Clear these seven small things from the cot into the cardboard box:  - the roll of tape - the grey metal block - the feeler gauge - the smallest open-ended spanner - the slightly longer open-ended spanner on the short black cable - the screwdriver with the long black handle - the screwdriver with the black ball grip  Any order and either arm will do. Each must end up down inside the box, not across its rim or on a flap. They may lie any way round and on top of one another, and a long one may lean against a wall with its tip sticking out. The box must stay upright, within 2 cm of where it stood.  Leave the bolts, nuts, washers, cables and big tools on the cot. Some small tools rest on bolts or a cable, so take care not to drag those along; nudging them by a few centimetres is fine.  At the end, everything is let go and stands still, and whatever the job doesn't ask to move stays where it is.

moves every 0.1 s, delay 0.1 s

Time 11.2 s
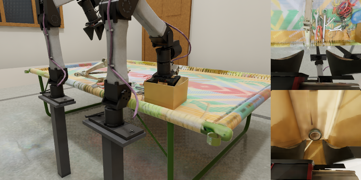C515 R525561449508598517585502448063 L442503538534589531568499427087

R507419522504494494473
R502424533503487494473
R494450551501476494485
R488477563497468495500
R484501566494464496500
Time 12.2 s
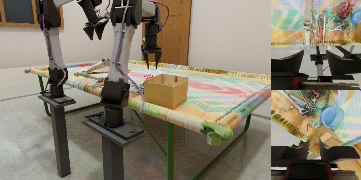C515 R516542489503597522598494517037 L442503538534589531568499427087

R492557539496465493500
R491560528495469494500
R494552514494479495500
R496543505495486497500
R497527500495492498500
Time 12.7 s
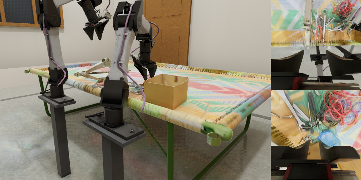C515 R515561502501597524586487549037 L442503538534589531568499427087

R497517498496496498500
R497512499496498499500
R497511499496498499500
R497510499496499499500
R497510499496499499500
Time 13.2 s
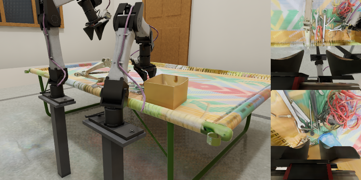C515 R515563502501597523585487552037 L442503538534589531568499427087

R497510499496499499500
R497510499496499499500
R497510499496499499500
R497510499496499499500
R497510499496499499500
R497508500497499499500
R499504500
hold
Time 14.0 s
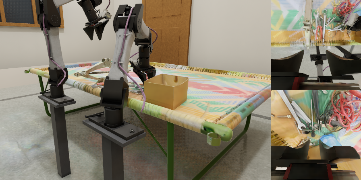C515 R514565502502598520584488553037 L442503538534589531568499427087

hold
hold
R500508500
R499517499
R499522497
R498523494
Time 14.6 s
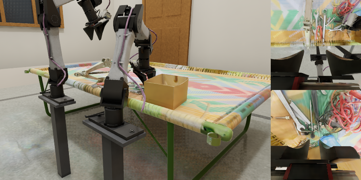C515 R514568502502598521584487553037 L442503538534589531568499427087

R498520496
R499518497
R499517497
R499518497
R499513497
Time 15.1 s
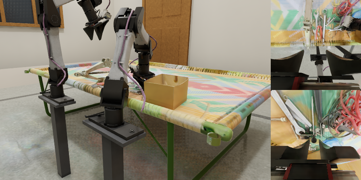C515 R514575501502598521584487553037 L442503538534589531568499427087

R499509497
R499508497
R499508497
R499508497
R499508497
R499508497
R499508497
R499508497
R499508497
R499508497
R499508497
R499508497
R499508497499500501464
R499508497499500501464
R499507497499500501481
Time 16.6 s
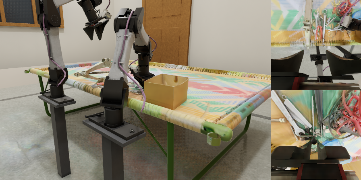C515 R514575501503598521584486553020 L442503538534589531568499427087

R499507497499500501481
R499507497499500501481
R500492500503500499490
R501476503507500498490
R502456504511502496490
R504437506514503495490
R507416496510514496490
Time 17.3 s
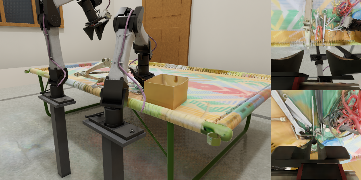C515 R515571501504597525584483552020 L442503538534589531568499427087

R508407483504524498490
R513406475501535499490
R517408470501542499490
R522422457502546499490
R526436448504549498490
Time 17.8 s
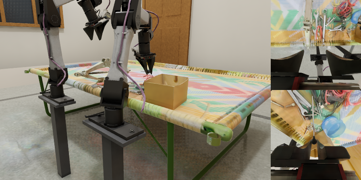C515 R516542488508599511597489523020 L442503538534589531568499427087

R528455435504549497490
R528464428505548496490
R526475421504546496490
R524485418502544497490
R515511441502532497490
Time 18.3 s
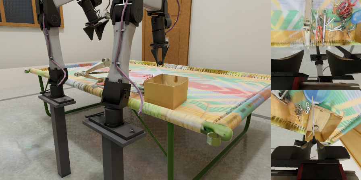C515 R527533458513599502593489465020 L442503538534589531568499427087

R507532465502520497490
R501548485502510497490
R498552491501506499490
R498543493501505498490
R499533494502504498490
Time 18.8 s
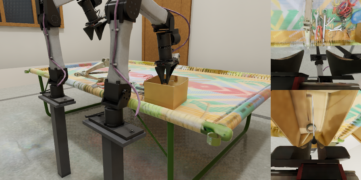C515 R529555450513599500587488452020 L442503538534589531568499427087

R500524496502504498490
R501520497501504498490
R502509498501504498490
R502503498501504498490
R502498498501503498490
